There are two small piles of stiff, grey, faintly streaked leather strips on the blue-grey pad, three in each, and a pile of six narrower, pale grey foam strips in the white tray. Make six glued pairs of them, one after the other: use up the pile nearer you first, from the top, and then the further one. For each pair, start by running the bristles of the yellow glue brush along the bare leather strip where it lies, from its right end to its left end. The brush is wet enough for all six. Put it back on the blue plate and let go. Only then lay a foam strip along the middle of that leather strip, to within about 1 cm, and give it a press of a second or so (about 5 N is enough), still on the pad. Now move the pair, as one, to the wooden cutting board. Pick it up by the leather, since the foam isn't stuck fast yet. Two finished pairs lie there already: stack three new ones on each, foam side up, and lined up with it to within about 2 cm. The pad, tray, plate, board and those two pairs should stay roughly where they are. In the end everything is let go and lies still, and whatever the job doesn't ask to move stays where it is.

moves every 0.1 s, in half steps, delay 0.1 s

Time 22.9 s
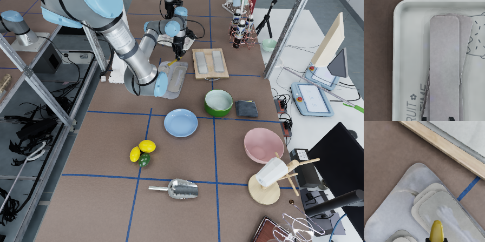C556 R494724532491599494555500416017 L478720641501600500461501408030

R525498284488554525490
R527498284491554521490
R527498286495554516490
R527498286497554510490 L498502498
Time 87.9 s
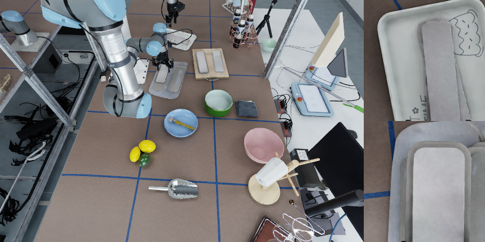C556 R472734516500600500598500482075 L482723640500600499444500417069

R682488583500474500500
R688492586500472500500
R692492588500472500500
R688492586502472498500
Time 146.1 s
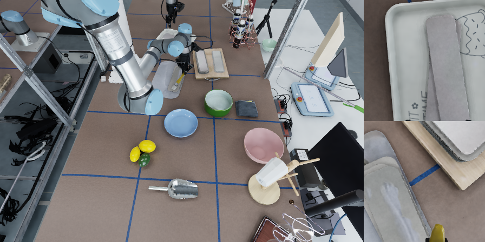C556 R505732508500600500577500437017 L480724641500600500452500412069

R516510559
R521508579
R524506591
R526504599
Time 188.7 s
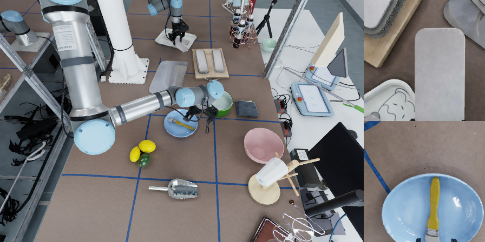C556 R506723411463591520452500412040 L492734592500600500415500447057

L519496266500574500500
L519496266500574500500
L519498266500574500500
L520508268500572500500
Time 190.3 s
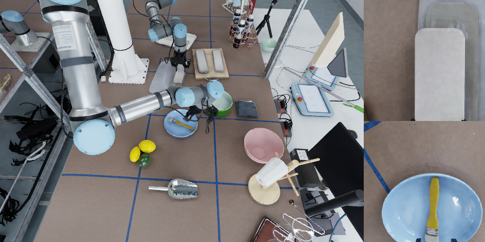C556 R506723411463591520453500412040 L498742524500600500402500518057

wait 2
L494502492
L487506485
L474514472
L461524458
L461528458
L463530460
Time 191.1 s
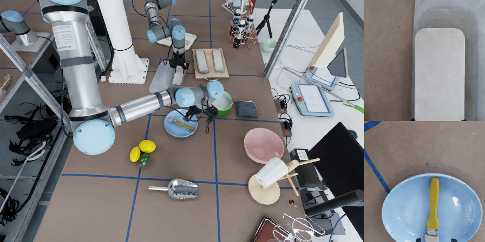C556 R506723411463591520453500412040 L495743521500600500402500519057

L474526472
L483522483
L491518491
L496514496
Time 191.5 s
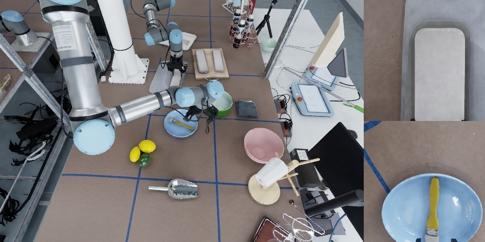C556 R506723411463591520452500412040 L492746517500600500402500519057

L498510498500500500512
L498508500500500500512
L500506500500500500512
L500504500500500500512
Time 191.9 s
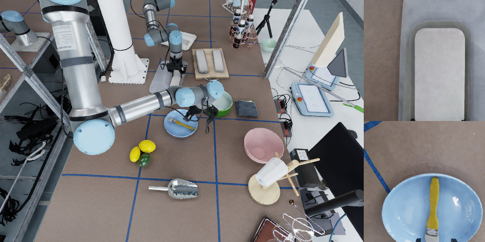C556 R506723411463591520452500412040 L491748517500600500402500519060

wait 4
L500494500
L500490500
L500486500
L500482500
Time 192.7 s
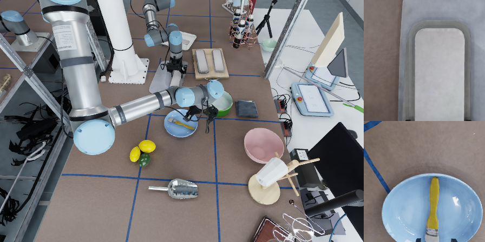C556 R506723411463591520453500412040 L491748517500600500402500519069

L500484500500500500462
L500488502500500500462
L500492502500500500462
L502494502
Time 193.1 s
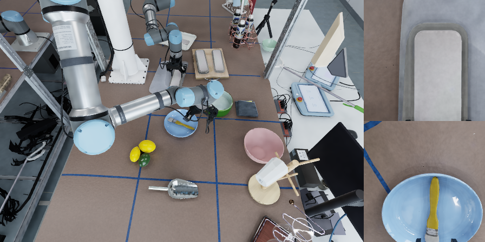C556 R506723411463591520453500412040 L491746517500600500402500519057

L502498502500500500473
L502500502500500500487
L502504502
L502508502
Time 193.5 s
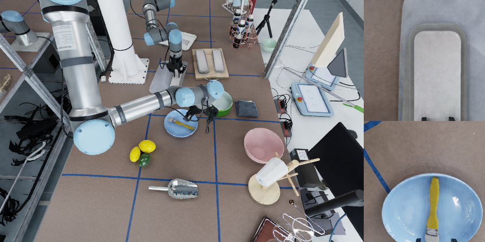C556 R506723411463591520453500412040 L491746517500600500402500519030

L502508502
L502510502
L502508502
L502506502
L500504502
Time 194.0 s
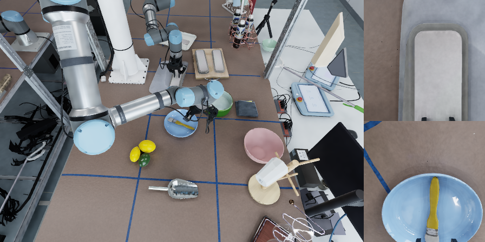C556 R506723411463591520453500412040 L491747517500600500402500519030

L500504502
L500504502
L500504502
L500504502
L500504502
L500502504
L500502504
L500502504
L500502504
L500502504
L500504504
L500504504
L500504504
L500504504
L500504504
L500500504
L500498504
L500496504500500500540
L500494504500500500540
L500494504500500500540
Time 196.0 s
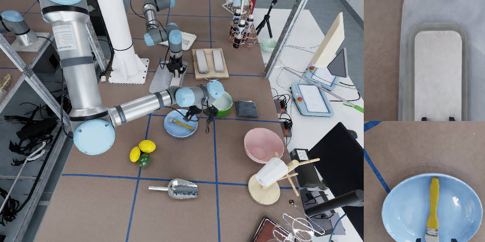C556 R506723411463591520453500412040 L491747517500600500402500519030

L502496504500500500540
L502502504500500500540
L502508504500500500526
L502516504500500500512
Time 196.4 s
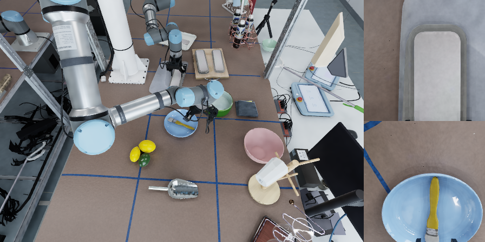C556 R506723411463591520453500412040 L491746517500600499402500519070

L502522504500500500511
L502524504
L500524504
L500520504
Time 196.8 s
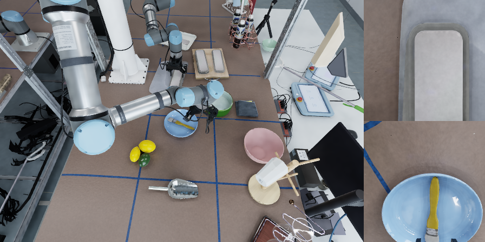C556 R506723411463591520453500412040 L491748517500600499402500519081

L498516502
L498512502
L498510502
L498508502
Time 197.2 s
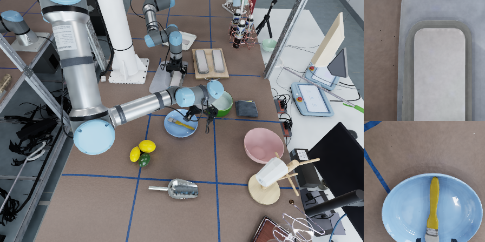C556 R506723411463591520453500412040 L491749517500600499402500519081

L500506502
L500504502
L500504502
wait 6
L498500502500500500492
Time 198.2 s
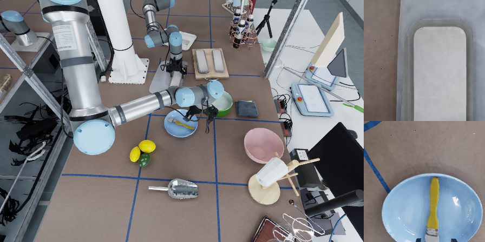C556 R506723411463591520453500412040 L491750517500600499402500519081

L498500500500500500492
L498500500500500500492
hold
hold
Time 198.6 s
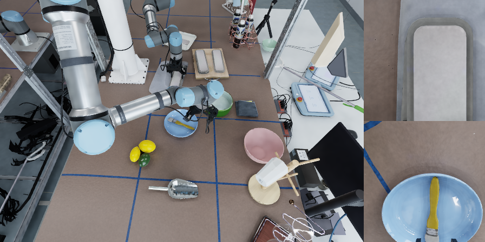C556 R506723411463591520453500412040 L491750517500600499402500519076

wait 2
R506508496 L500490500
R511516491500498500500 L500480500
R519540485 L500452500
R525560480500494500500 L502430500
R521582485 L517410509500498498500
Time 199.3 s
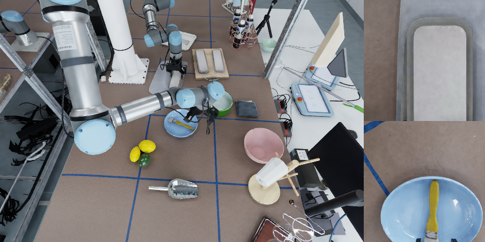C556 R507725410463591520453500412040 L490748517499600499402499519075

R515600489 L531396518
R510600493 L559408538500494498500
R504594498 L582422557500492500500
R502578500 L613446579500488500500
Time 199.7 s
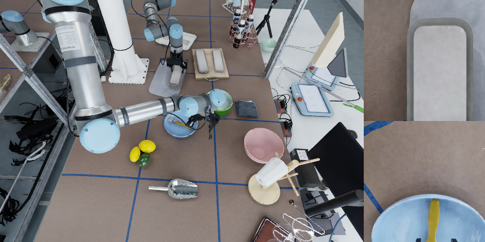C556 R509735408463591519455500411040 L493737519500600500402500518075

R500562500 L636466596500486500500
R500548500 L653480609500484500500
R500536500 L664488616500484500500
R500524500 L670494620500484498500
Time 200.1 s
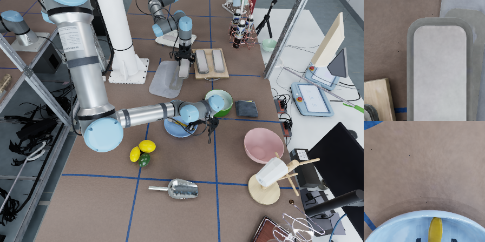C556 R509743408463591519455500411040 L508733529499600500401499513075

R500516500 L672496621500482498500
R500510500 L670498620500482498500
R500506500 L666498618500484500500
L647498603500486500500
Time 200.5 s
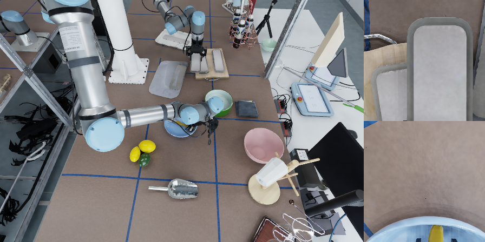C556 R509746408463591519455500411040 L527732543500600500400500506075

L628498590500488500500
L594498566500490500500
L569496548500494498500
L544496531
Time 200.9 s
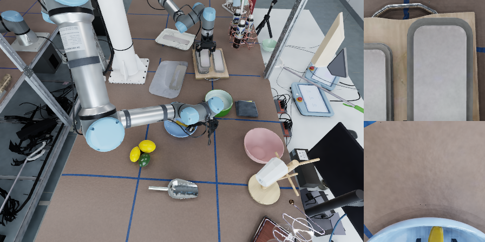C556 R509746408463591519455500411040 L543732555499600500400499500075

L527498518
L517498511
L510498507
L508498505
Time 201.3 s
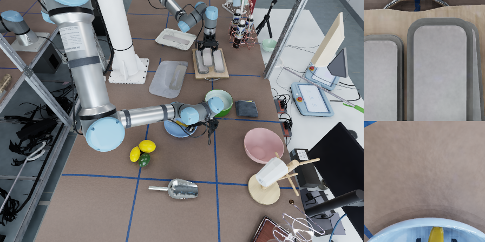C556 R509746408463591519455500411040 L546732556500600500400500499075

L508498503
L506498504
L506498502
L506498502
L506498502
L506498502
L506496502
L506496502
L506496502
L504498502
hold
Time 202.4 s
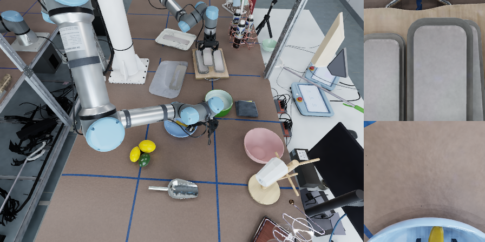C556 R509746408463591519455500411040 L547732557500600500400500499075

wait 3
R500500500500500500465 L510500499
R500500500500500500466 L518500499
R500500500500500500466 L542500499
L564498498
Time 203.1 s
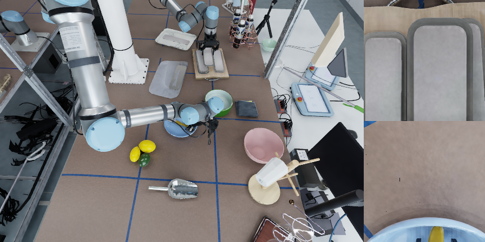C556 R509746408463591519455500411025 L548733557500600500400500499075

R500500500500500500481 L586510499
R500500500500500500489 L602522500
R500500500500500500489 L604542499
R500500500500500500489 L600556498
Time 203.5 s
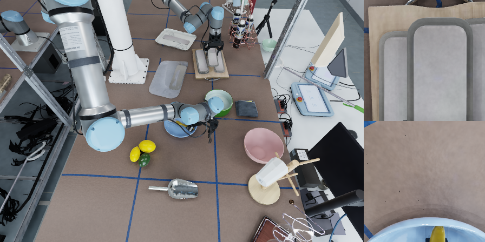C556 R509746408463591519455500411017 L557734558500600500400500499075

L578558499
L556556498
L534542498
L518530497
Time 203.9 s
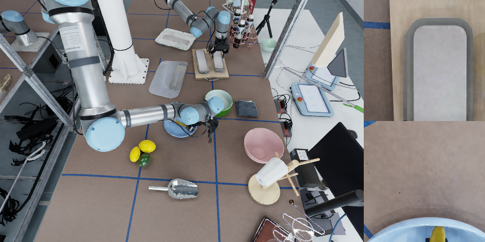C556 R509746408463591519455500411017 L567741558500600500400500499075

L508520496500500500508
L504514496500500500508
L502510496500500500508
L500506494500500500508
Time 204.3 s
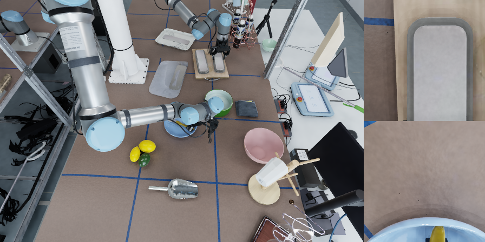C556 R509746408463591519455500411017 L569744558500600500400500499077

L498504494
L496502494
L496502494
L496502494
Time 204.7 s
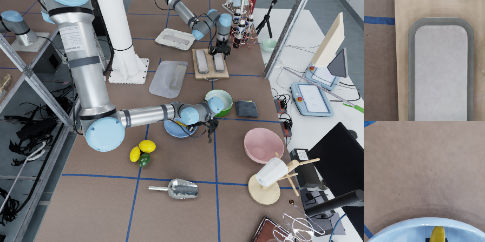C556 R509746408463591519455500411017 L569744558500600500400500499083

L496502494
L496502494
L496500494
L496500494
L496500494
L498500496
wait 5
R500486500 L500490500
R500474500 L500484500
R500440504 L500460500
R500408504500498500490 L500442502
R498384532500488500490 L485424521500494500500
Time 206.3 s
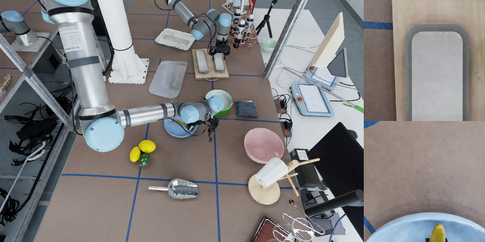C556 R509743408463591519455500411017 L568743557500600500400500499083

R496368558500476500490 L472412538500488500500
R493382607498456498490 L438412570500478500500
R491398647498440496490 L410416598500468500500
R487430681497426490490 L382436626500460500485
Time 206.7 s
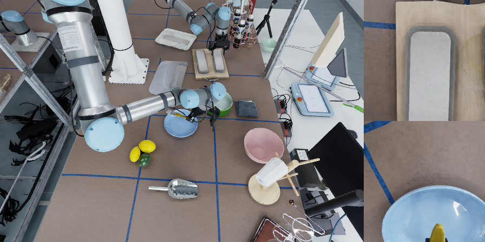C556 R509729415461591515463500407017 L565733560500600500400500495083

R483458705497416484490 L361454645500454500485
R484478717499412478490 L348472658500450500485
R484490725500408472490 L338486662500448502490
R484494729504408468490 L334492665500446502495
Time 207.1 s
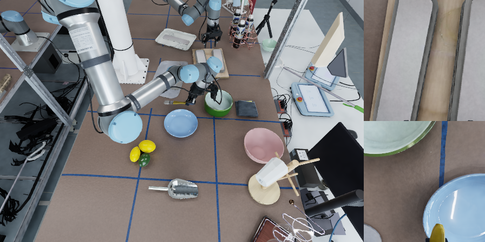C556 R507723438464593501495500400017 L550727576500600500403500477070

R485496733506406466490 L332496667500446500500
R485498735512406465490 L332496667500446500500
R487498737514406467490 L332496667500446500500
R487504737518408469490 L332496665500446500500
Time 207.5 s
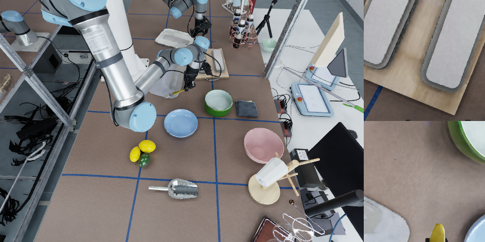C556 R506723465478597492534500406017 L530727595500600500410500456068

R485508737520408469490 L332496665500446500500
R485520715520416475490 L332496663500446500500
R486530695519424477490 L332496663500446500500
R489532649515442483490 L336496661500446500500
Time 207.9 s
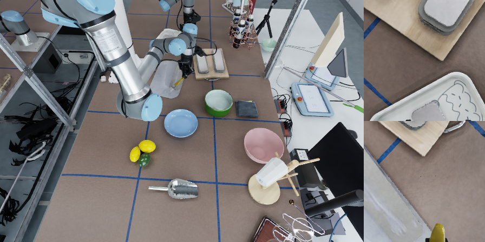C556 R505724492494600494566500425017 L510727615500600500422500437068

R493530609511458489490 L338494658500448500500
R494522568508474494490 L358494639500454500500
R496514538504486496490 L377494622500460500500
R497508520502492498490 L413494588500472500500
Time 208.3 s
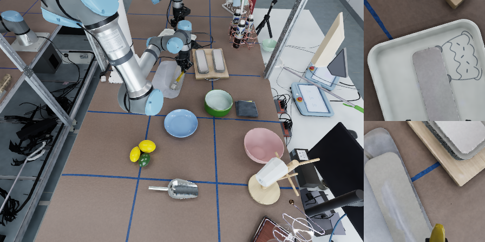C556 R504727507500600499580500440017 L491727633500600500437500422068

R499506510 L442496560500480500500
R498504506 L466496536500488500500
R498502504 L481498519500494500500
L491498511
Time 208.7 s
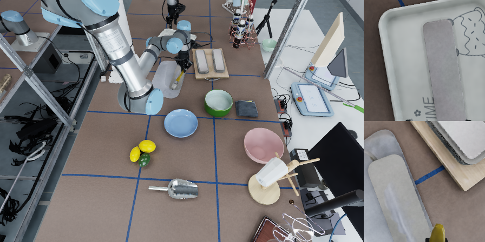C556 R503728508501600500581499442017 L482726642500600500445500416068

L494498506
L498498504
hold
hold
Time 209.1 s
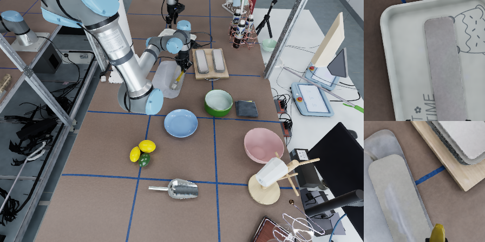C556 R503728509501600500581499442017 L481726643500600500446500416068

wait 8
R506506508500504500490
R513514517500506500490
R518522527500510500490
R522530535500512500490
R518532529500510500490
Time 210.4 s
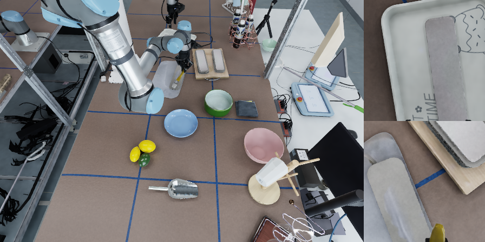C556 R504729510501600500580499440017 L481726643500600500446500416068

R513532521500506500490
R509528517
R507524518
R510516535
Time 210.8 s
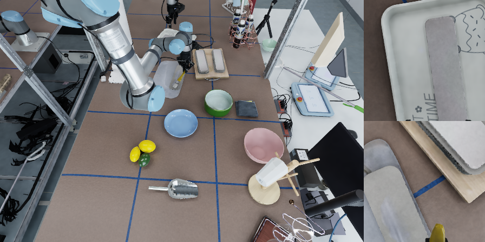C556 R506733513501600500578499438017 L481726643500600500446500416068

R513512553
R519508573
R522506589
R522504597
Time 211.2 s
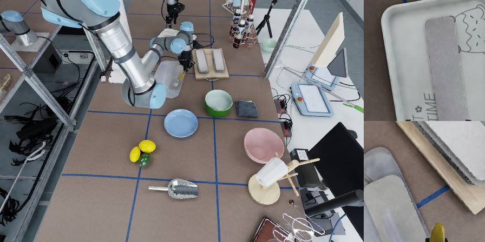C556 R508735519501600500578499438017 L481726643500600500446500416068

R524502603
R525502605
R525502607
R525502609
